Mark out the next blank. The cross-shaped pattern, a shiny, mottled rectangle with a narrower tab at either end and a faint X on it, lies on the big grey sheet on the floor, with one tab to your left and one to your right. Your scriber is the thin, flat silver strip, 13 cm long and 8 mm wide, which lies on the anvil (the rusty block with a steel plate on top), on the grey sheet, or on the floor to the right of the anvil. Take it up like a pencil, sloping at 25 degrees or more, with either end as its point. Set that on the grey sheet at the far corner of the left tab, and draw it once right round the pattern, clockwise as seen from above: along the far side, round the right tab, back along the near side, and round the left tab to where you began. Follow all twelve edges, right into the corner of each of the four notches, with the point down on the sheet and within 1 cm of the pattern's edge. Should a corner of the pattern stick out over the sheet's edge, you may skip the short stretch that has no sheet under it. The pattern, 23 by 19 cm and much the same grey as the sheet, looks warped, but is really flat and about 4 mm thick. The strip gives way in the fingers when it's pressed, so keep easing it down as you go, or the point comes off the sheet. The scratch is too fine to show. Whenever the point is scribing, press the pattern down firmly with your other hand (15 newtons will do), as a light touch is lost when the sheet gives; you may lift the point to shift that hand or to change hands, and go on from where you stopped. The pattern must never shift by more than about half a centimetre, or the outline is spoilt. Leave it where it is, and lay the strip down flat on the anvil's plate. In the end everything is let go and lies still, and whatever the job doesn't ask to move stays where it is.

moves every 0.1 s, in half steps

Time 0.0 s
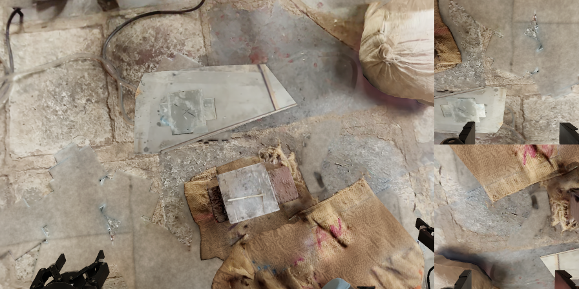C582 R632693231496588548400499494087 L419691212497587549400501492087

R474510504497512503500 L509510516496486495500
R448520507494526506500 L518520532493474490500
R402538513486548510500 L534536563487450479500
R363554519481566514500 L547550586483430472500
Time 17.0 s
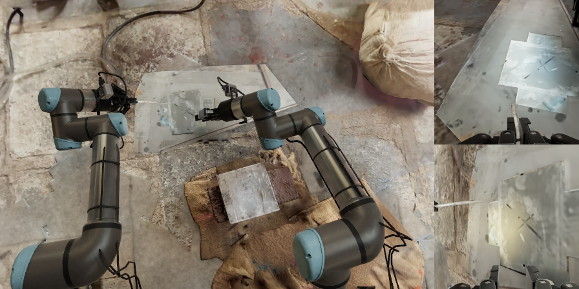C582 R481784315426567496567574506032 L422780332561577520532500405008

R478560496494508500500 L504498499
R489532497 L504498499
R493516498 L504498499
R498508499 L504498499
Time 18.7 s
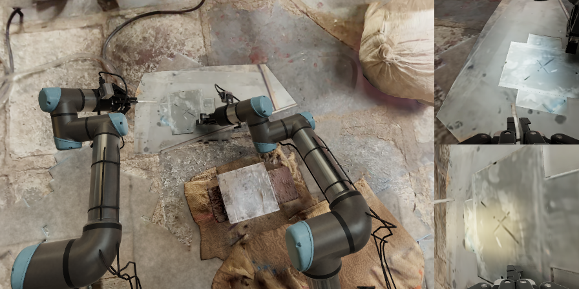C582 R479798314426567496567574503000 L422779332561577520532500405008

R498522501
R501516502
R501512502
R501510502
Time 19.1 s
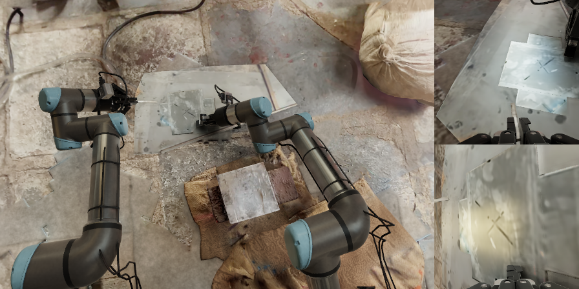C582 R478801314426567496567574503000 L422779332561577520532500405008

R501510502
R501506502
R501506502
R500506500
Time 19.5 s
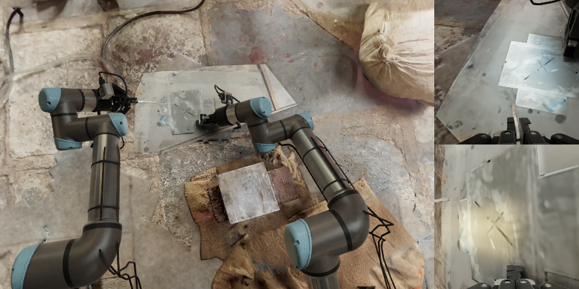C582 R478801315426567497567574503000 L422779332561577520532500405008

R500506500
R500506500
R500506500
R502506499
R502506499
R502506499
R502506499
R502506499
R502506499
R502506499
R502506499 L498508501
R502506499 L496518501
R502506499 L496524501
R502506499 L496530501
R502506499 L498528501
R502506499 L500524500
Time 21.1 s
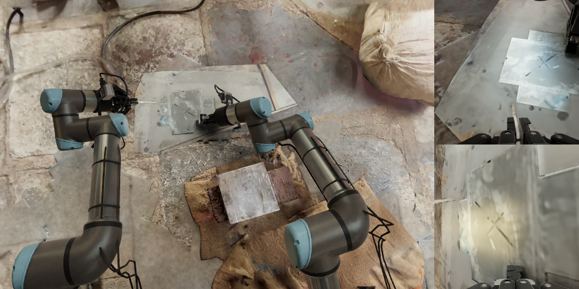C582 R478801315426567497567574503000 L422782332561577520532500405008

R502506499 L500516500
R502506499 L499510498
R502506499 L499506498
R502506499 L499506498
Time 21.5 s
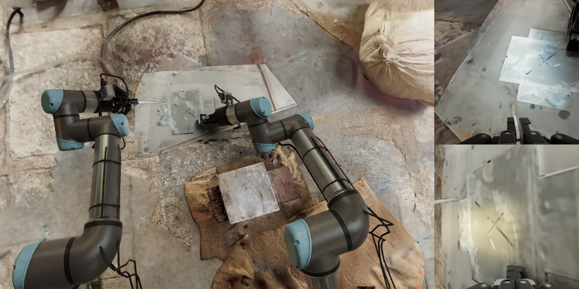C582 R478801315426567497567574503000 L422784332561577521532500405008

R502506499 L499506498
R502506499 L502504499
R502506499 L502504499
R502506499 L502504499
R502506499
R502506499
R502506499
R502506499
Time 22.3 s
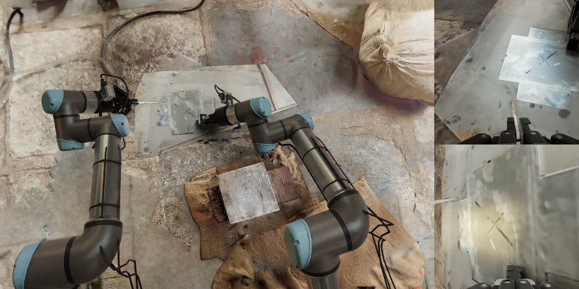C582 R478801315426567497567574503000 L422784332561577520532500405008

R502506499
R502506499
R502506499
R502506499 L496502499501500498492
R502506499 L493508496
R502506499 L493508496
R502506499 L491506499
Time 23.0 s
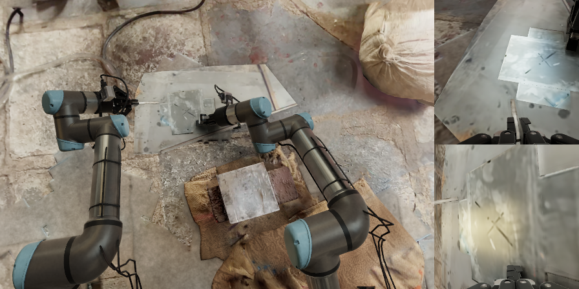C582 R478801315426567497567574503000 L422785332561576520532500405008

R502506499 L493506498
R502506499 L496504499
R502506499
R502506499
R502506499
R502506499
R502506499 L504494501
R502506499 L509490503499500502492
R502506499 L522490504499500504492
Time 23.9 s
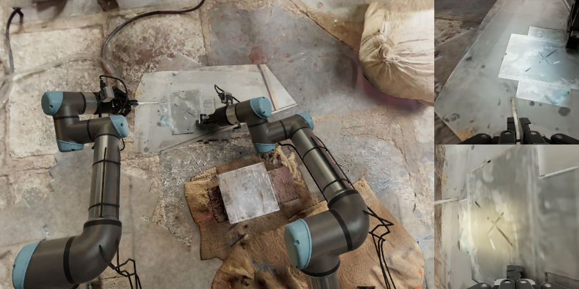C582 R478801315426567497567574503000 L421786332561576520532500405008

R502506499 L535490506498500507492
R502506499 L546488507498500507492
R502506499 L550488506498498507492
R502506499 L545490505498498507492
